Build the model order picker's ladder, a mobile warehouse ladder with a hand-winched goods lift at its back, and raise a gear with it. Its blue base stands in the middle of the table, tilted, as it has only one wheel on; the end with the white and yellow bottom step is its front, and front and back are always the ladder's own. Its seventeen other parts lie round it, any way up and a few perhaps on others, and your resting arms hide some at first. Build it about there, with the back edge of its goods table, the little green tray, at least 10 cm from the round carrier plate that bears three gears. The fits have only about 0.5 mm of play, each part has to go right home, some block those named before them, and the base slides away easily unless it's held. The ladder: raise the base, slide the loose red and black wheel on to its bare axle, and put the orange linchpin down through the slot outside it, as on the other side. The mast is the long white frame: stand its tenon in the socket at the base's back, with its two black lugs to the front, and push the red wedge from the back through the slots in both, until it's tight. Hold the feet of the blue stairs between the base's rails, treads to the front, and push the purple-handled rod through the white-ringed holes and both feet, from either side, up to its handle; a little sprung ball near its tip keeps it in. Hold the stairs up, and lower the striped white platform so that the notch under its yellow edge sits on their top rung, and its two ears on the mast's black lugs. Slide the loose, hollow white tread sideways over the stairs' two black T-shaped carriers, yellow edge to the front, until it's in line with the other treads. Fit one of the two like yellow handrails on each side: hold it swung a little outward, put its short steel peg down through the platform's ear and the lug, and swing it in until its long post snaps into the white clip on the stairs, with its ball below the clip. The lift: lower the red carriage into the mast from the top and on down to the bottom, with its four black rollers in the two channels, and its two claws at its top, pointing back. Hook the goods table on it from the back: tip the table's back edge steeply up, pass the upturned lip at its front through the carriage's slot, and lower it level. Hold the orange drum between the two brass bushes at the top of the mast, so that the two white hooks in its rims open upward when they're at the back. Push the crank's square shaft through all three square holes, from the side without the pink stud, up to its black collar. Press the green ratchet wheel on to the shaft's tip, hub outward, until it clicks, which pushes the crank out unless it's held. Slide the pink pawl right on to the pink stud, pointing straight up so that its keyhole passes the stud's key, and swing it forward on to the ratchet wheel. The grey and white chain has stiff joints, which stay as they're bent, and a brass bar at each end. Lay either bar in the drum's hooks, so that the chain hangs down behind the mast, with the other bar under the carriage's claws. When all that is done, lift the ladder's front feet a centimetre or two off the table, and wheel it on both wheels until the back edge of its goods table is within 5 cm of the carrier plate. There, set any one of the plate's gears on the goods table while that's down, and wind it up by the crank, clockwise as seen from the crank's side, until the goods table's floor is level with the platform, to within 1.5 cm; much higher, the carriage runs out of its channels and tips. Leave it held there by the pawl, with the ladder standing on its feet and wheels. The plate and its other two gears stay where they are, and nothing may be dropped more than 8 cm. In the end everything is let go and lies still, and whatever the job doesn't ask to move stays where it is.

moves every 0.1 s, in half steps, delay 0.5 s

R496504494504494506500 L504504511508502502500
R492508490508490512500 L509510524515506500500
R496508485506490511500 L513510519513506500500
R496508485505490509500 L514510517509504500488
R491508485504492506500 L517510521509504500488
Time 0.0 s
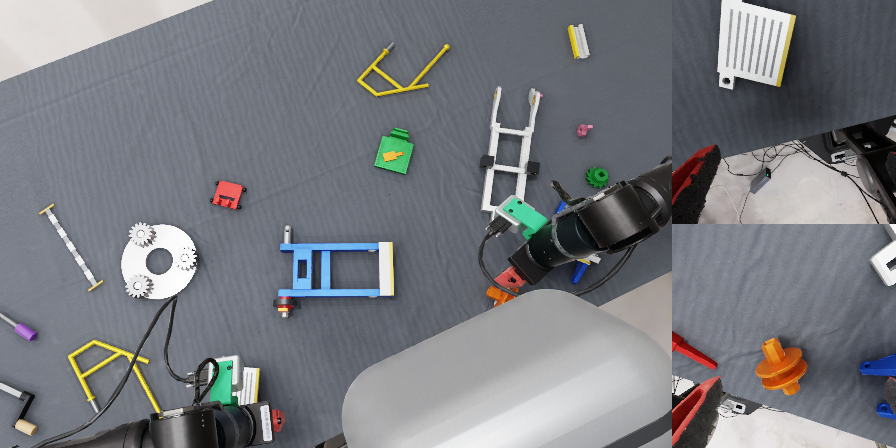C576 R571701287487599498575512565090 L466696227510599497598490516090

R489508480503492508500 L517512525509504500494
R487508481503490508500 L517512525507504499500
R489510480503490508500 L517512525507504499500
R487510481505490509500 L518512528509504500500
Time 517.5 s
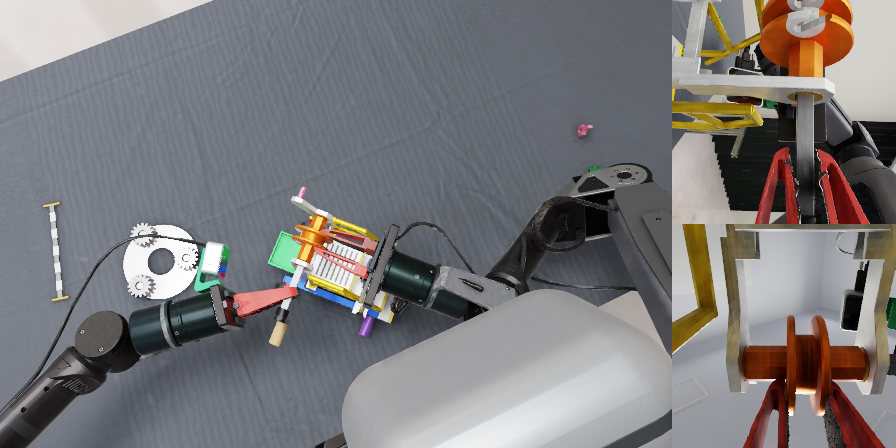C576 R492664288407501537463501407019 L484666272596499527499400500009

L503500508
L505500509
L503500508
L504500506
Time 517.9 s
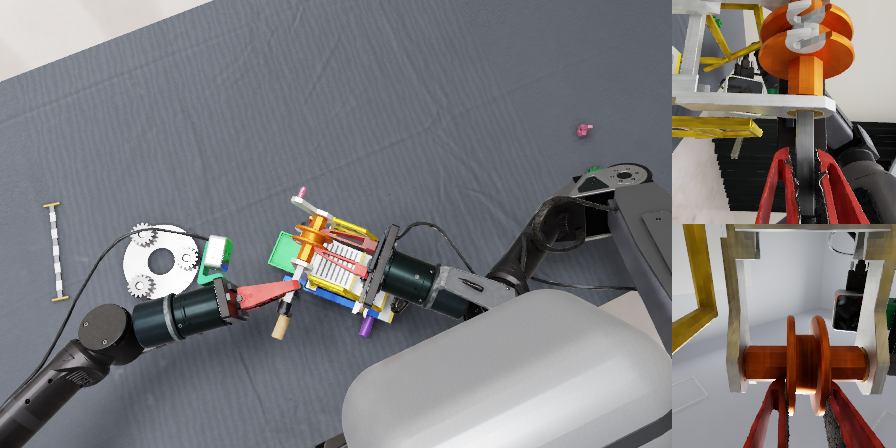C576 R492664288407501537463501407019 L485666274596499527499400500009

L504500506
L504500506498500499492
L504500506
L504500506
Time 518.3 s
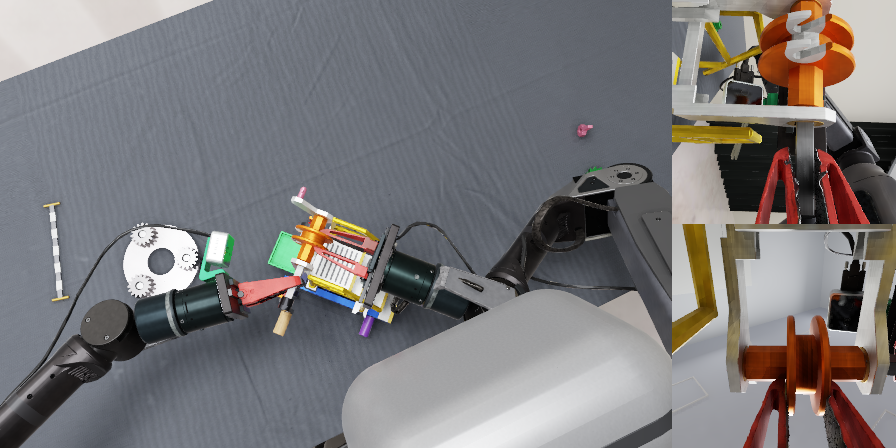C576 R492664288407501537463501407019 L485666275596499527499400500009

L504500506
L503500508
L503500508
L503500508
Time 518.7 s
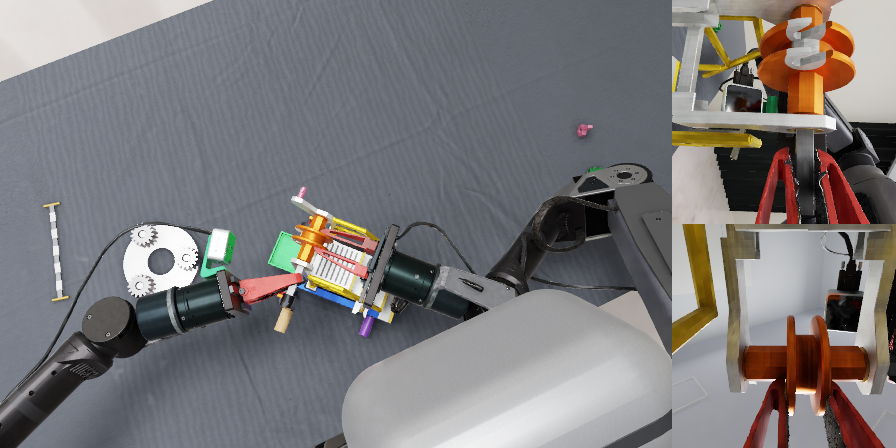C576 R492664288407501537463501407019 L486666276596499527499400501009

L504500506
L504500506
L502500505
L503500503
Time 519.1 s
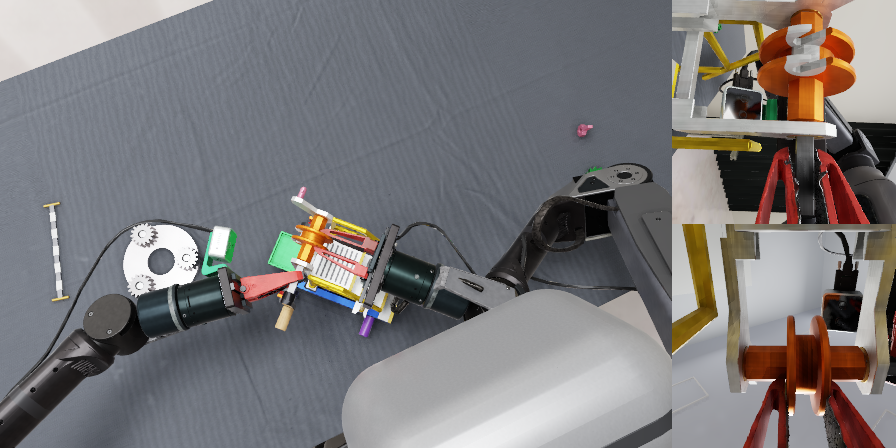C576 R492664288407501537463501407019 L486666277596499527499400501009

hold
hold
hold
L502500501500500500518
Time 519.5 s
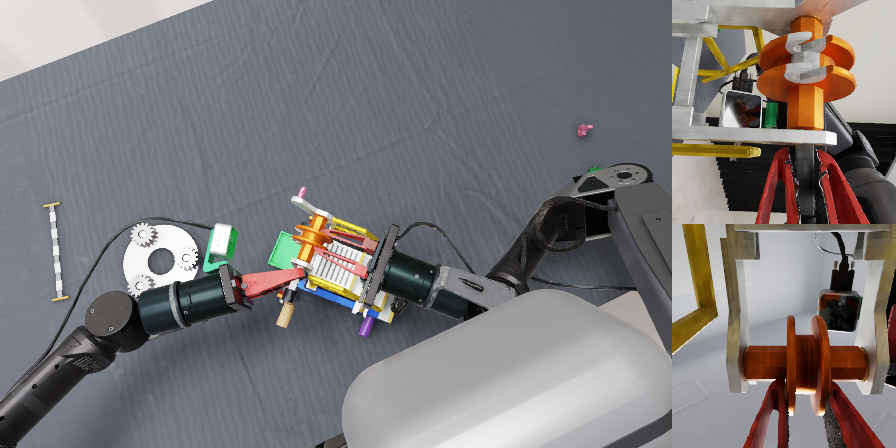C576 R492664288407501537463501407019 L486666278596499527499400501009

L502500501500500500518
L500500500500500500513
hold
L486500496
L476502491
L468502492
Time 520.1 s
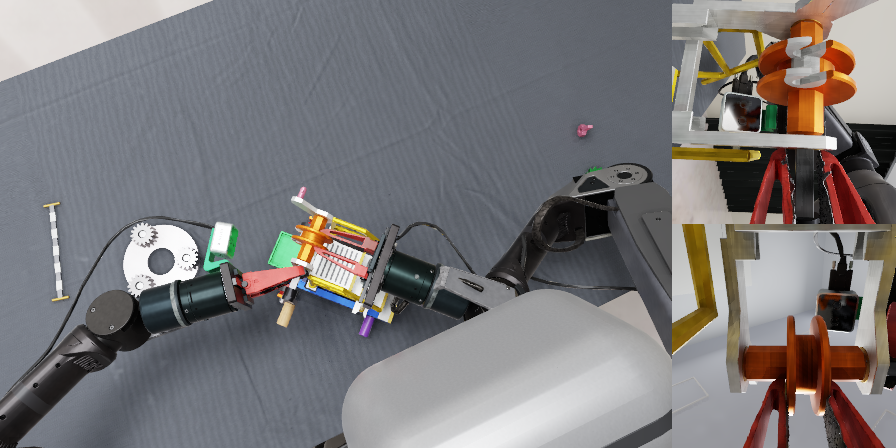C576 R492664288407501537463501407019 L487666278596499527498400501024

L473502496
L475500493504498506500
L473498488506500511500
L467496485507498514500
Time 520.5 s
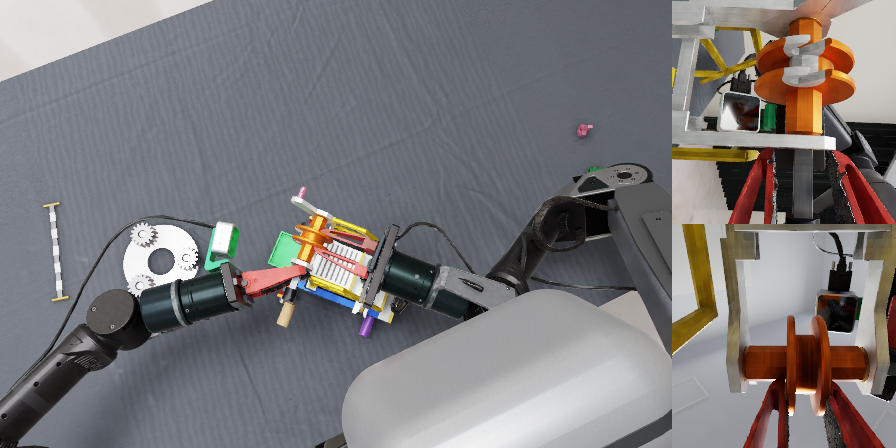C576 R492664288407501537463501407019 L486666278596498526498400501025

L478496490507498510500
L484494486510498518500
L487492481514498531500
L485486480518498537500
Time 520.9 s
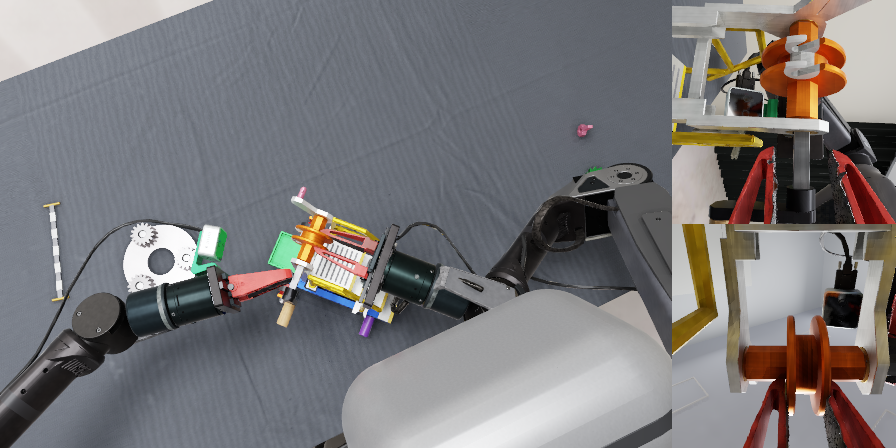C576 R492664288407501537463501407019 L481666276596501527501400500025

L484482482520496538500
L489482482521496536508
L491482481521496536508
L495482482519496535508
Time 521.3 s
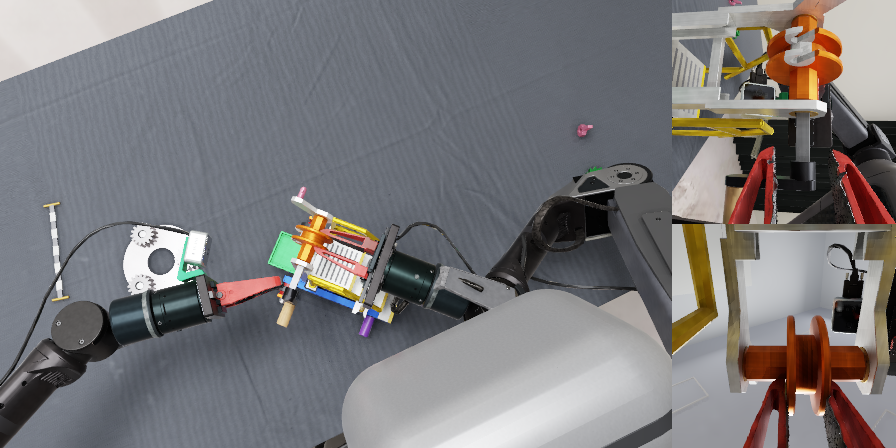C576 R492664288407501537463501407019 L478666274595513528515401494025

L497482483521498536500
L497482483521498536505
L499482484520498538500
L500482485520498538505
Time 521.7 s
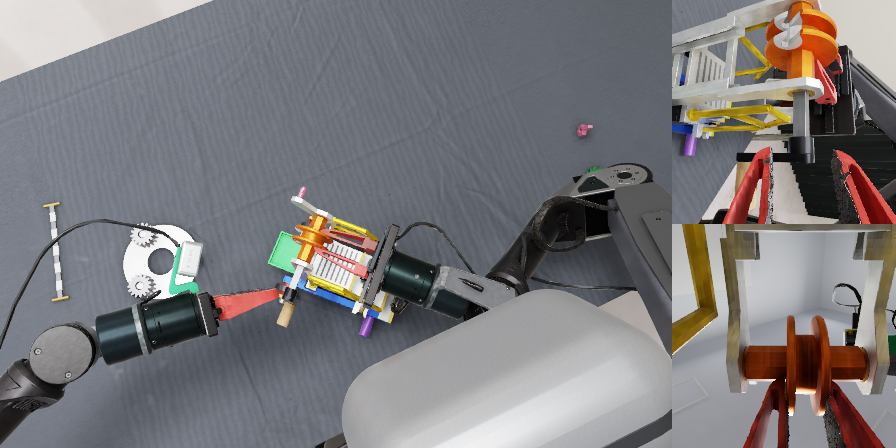C576 R492664288407501537463501407019 L477664270589533533540410483032

L500484485521500536500
L502484486521500536506
L502486486518500537500
L505486485520500538500
